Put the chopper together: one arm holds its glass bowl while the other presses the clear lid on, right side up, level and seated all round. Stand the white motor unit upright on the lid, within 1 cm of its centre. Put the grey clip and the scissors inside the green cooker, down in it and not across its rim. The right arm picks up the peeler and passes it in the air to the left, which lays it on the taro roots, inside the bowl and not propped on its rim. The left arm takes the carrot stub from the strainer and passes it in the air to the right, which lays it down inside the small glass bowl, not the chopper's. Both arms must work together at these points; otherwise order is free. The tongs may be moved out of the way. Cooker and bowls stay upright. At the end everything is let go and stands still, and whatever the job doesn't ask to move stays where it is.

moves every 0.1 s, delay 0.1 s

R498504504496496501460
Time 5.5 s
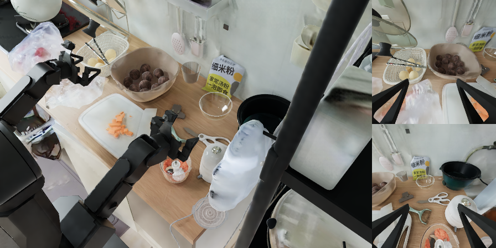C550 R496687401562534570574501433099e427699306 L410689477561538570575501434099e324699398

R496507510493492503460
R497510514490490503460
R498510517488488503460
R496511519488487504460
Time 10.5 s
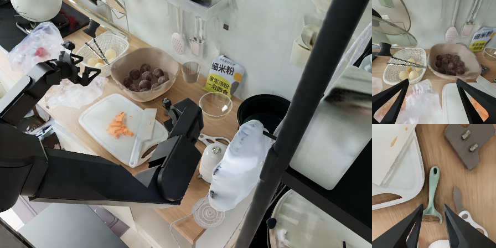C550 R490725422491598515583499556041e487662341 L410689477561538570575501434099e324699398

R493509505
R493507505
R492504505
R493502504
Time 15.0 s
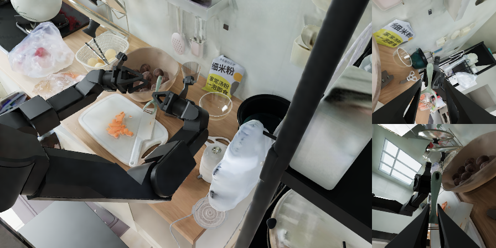C550 R470690441422508562542580544016e481667346 L462684452597482485478409464045e354696413

R492500500501501507490 L503504496
R491499501501502508490 L498503504
R491498501502502509490 L499502504
R491495501503502509490 L499501503
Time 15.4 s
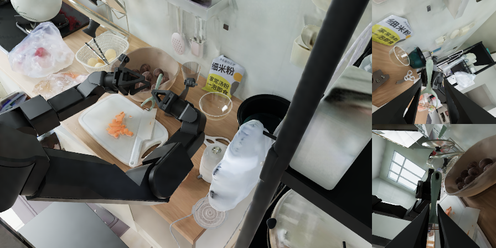C550 R468688443424498565535583544016e480668346 L463684450597482484477409465045e354696414

R493496501503501506490 Le494498510
R495498499502500503490e491511497 Le495498508
R497500498e492509497 L501501497
R498500498 L502499498
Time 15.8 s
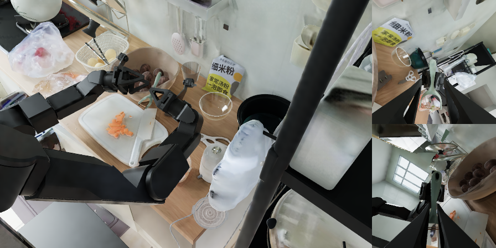C550 R467687444425493565531584545016e478671346 L463684452597482484478409464045e352696416

R497501497 L502499498
R498500498 L502499498
R498501498 L502499498
L501499498
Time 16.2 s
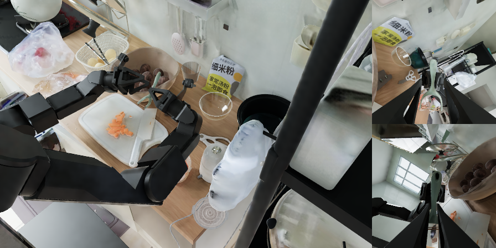C550 R467687443425492565530584546016e477672345 L463684451597483484478409464045e352695416

hold
hold
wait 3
L509497500
L516495501501500499500
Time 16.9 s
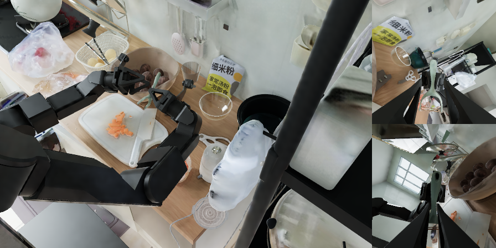C550 R466687443425491565530584546016e476672345 L463684451597482484478409465045e353695417

L520494501
L518497498
L514500494
L512503495e506496506
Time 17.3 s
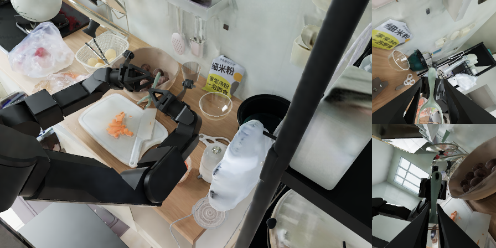C550 R466687443425491565530584546016e476672345 L469682453597481484477410463045e357694419

L512500495e505496508
L510500496
L507500501
L507502501
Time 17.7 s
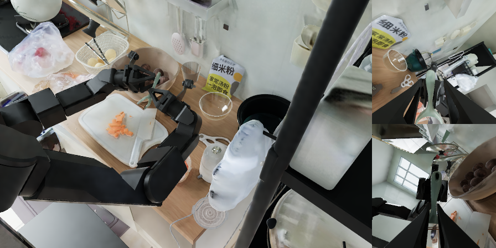C550 R466687443425491565530584546016e476672345 L473681451597481484476410464045e359693421

L507502500
L505502499
L504502497e501498504
L503502497500500500460e500498504
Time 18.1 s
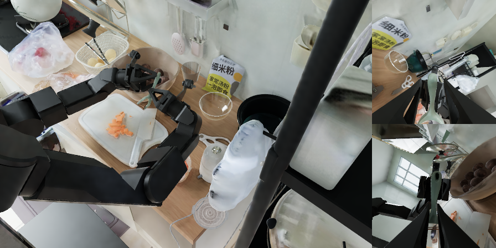C550 R466687443425491565530584546016e476672345 L474681452597481484477410464045e360692422

L501502498501501500460
L499502503500500500469
L499501503501500500483
L499501503500499500483
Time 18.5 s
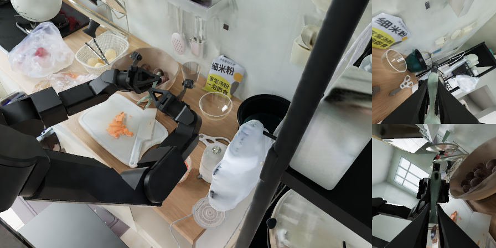C550 R466687443425491565530584546015e476672345 L475681450597481484476410464018e360692422

L499501503500499500483
L499501503
L499501503
L499501503
L499501502
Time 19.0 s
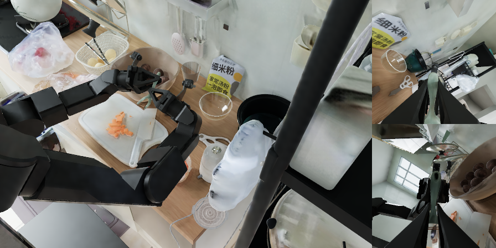C550 R466687443425491565530584546015e476672345 L475681450597480484476410464018e360692422

L499501502
hold
L499501502
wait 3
R501500500500500500525
R501500500500500500525
R501501500500500500522
L502497496
L503496495
